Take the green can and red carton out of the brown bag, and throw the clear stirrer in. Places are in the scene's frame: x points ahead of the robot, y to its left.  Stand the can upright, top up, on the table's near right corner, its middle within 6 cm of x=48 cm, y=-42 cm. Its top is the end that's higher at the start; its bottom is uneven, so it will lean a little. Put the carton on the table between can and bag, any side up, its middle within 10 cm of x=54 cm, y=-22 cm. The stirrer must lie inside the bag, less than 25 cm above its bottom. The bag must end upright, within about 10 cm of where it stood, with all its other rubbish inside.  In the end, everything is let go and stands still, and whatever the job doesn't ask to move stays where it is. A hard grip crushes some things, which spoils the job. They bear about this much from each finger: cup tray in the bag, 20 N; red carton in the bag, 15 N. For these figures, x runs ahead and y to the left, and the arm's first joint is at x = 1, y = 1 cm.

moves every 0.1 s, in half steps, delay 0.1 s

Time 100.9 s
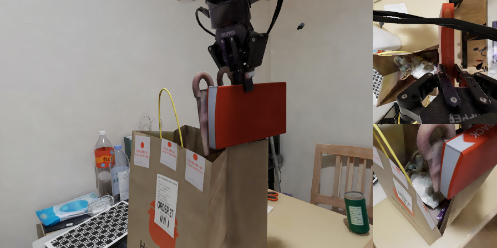C508 R527502374520597516553503415024e623447317

hold
R500500500500500500513
R500500500500500500513
R500500500500500500511
hold
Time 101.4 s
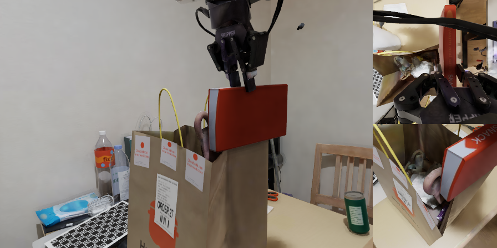C508 R527502374520597516553503416037e623447317

hold
hold
hold
hold
hold
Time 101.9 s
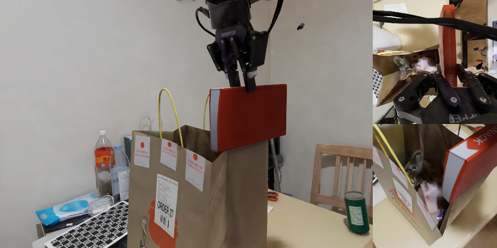C508 R527502374520597516553503415037e623447317

hold
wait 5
R507504503500496500500
R514506508500494500500
R521510511500490500500
R524510515500488500500
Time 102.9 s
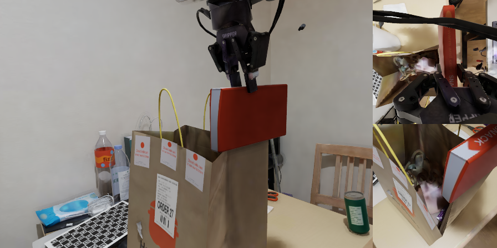C508 R528503374521597516553503416037e623447317

R519508512500488500500
R511504509499490502500
R504500506499492502486
R502498505502492501486
R499498506502492501489
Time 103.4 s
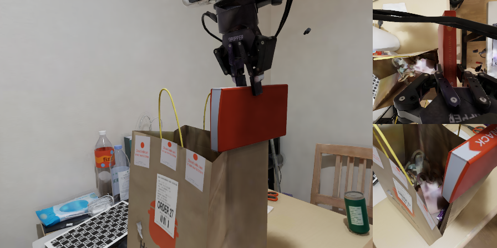C508 R531504375520597515555502417024e627448318

R499498506503492499500
R500500504
R500500504
hold
hold
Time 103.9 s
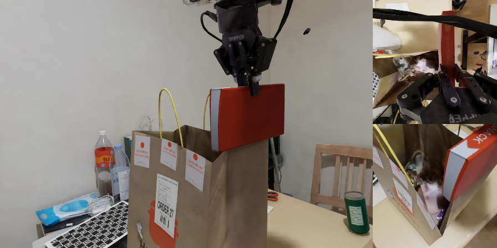C508 R531504376519597517558503419023e627448318

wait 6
R500478500
R500454500
R512436507
R528424516
R564438538496500498500
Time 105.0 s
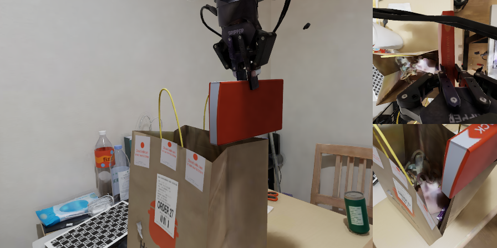C508 R531500377518597518559504419023e628448318

R597454559496498498500
R625472578494496499500
R640482584493494501500
R644494586490494502500
R641504582490494502500
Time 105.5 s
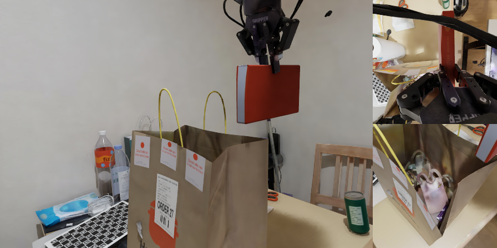C508 R548493391518597518560503420023e636450320

R631532580493490501500
R622560581494488499500
R601606578494482498500
R580640578496478500500
R561666572497476501500
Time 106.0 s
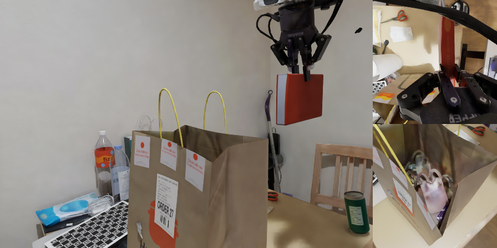C508 R572501408517597516565501424023e650458323

R550678567497476501500
R534686552497478503500
R524690541498480504500
R509694524498484504500
R497696512499486502500e515540530
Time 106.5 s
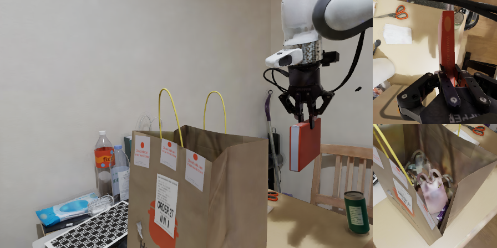C508 R581534421515597518574501433023e659468329

R489688504497488501500e501534533
R487680501497490501500
R489658500
R492644499
R493634497e482526536
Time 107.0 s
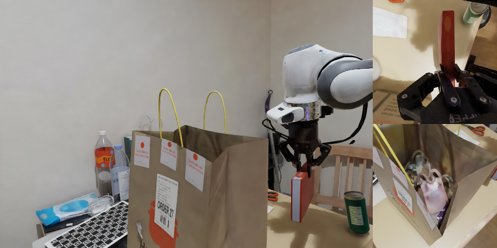C508 R581568423513597518580500440023e661476336

R493632497e480526537
R495614496
R497596497
R496568498
R498548499503506499500
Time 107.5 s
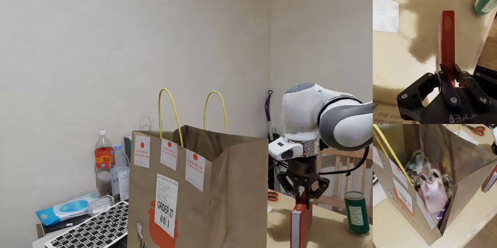C508 R580590422512598518581500441023e659482342

R499536502502506501500
R499532502502506501500
R499524502502506501500
R499518502500506500500
R497512501500506500500
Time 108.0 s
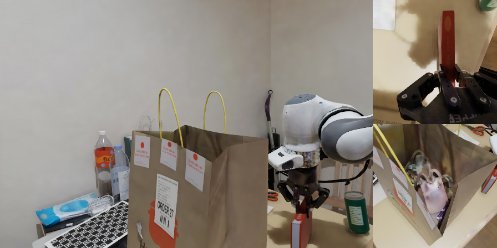C508 R580596422512598518581501441023e659484344

R497508503501506498500
R498506504501506498500
R498506504501506498500
R500506504
R503504503
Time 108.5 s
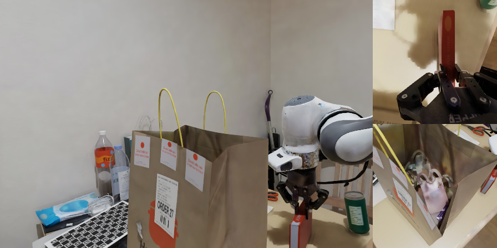C508 R580597422512598518580501440023e659485344

R504502502
R504500500
R505500498
R505500498
R505500498
R505500498
R505500498
R505500498
R505500498
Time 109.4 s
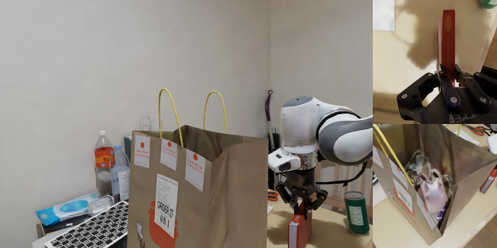C508 R580597423513598518579501439023e658485345

hold
hold
hold
hold
hold
R499500497500500500532
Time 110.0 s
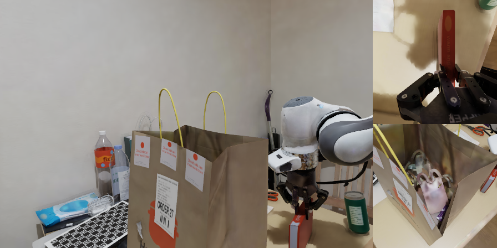C508 R580597423513597518579500439023e658485344

R499500497500500500532
R497500497500500500530
R496498498502500501520
R496496500502500501511
R497496501
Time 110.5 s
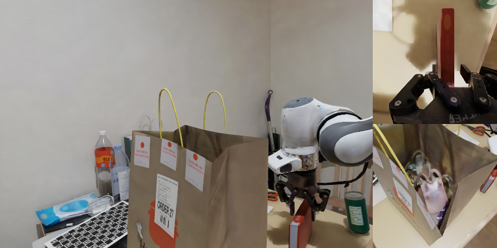C508 R580598422514597518579500439054e658485344

R497496503
R497496503
R497496503
R497498501
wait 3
R496472494
R493446491
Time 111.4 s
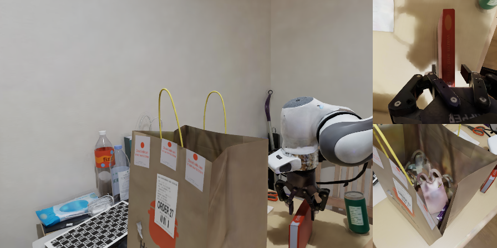C508 R580597423513597519579501439055e658483344

R492410483
R497386477
R503364473494502498500
R506352472493500495500e486412435
R508366475493498495500e483420438
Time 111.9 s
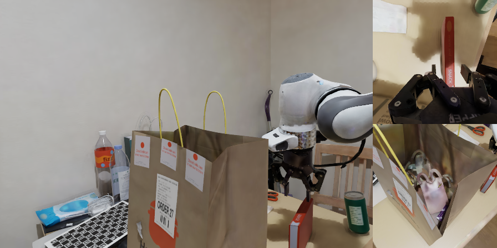C508 R576579422511597521579505438055e658478339

R511382479493498495500
R516426483492498492500
R517462486492498494500
R517486490491498496500
R515496491492498499500
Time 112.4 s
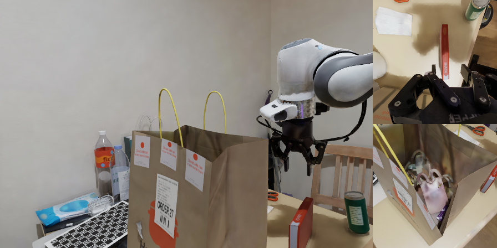C508 R575563420513597522579503439055e656468332

R514496493491498501500
R513496495491498501500
R511494496493500501500
R506492501
R501492503
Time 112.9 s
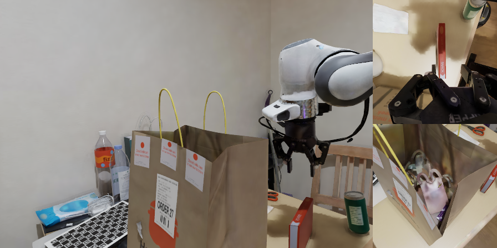C508 R577563418513597519579501439055e656468331

R498492504
R497496503
hold
hold
hold
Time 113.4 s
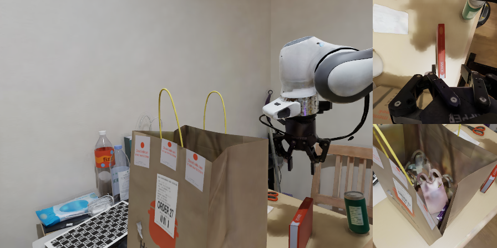C508 R577562419513597518579501439055e657467331

hold
hold
hold
hold
hold
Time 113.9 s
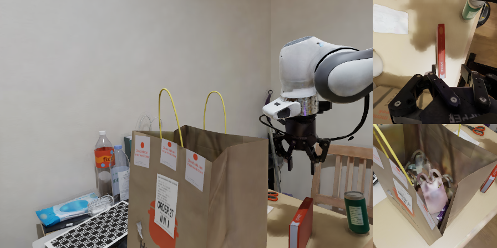C508 R577562419513597518579501439055e657467331

hold
hold
hold
hold
hold
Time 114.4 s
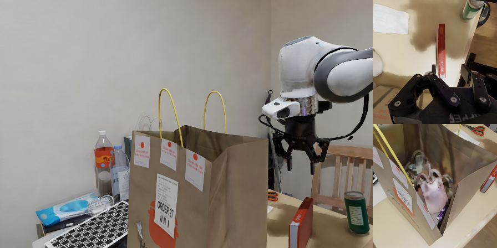C508 R577562419513597518579501439055e656467331

done
